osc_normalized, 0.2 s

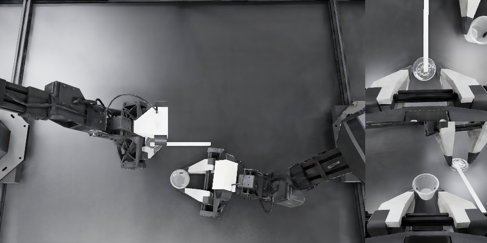R -86 -8 11, 14 92 -36, 99 -15 -1, 32. L 8 74 16, 1 -43 -90, -100 -2 0, 46. Camera -173 -12 789, 29 1 -96, 0 -100 -1

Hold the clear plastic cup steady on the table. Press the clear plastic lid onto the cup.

[0.000, 0.000, 0.000, 0.000, 0.000, 0.000, 0.13, -0.009, 0.005, 0.101, 0.004, -0.002, -0.006, -0.25]
